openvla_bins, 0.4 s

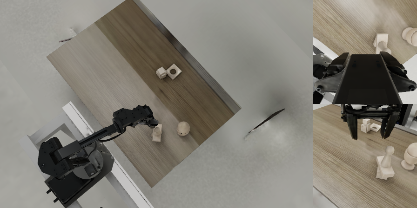R -45 66 1277, 1 23 97, 99 10 -3, 50. Camera 1396, 0 -24 -97

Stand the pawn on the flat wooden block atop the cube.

125 127 128 128 127 125 253
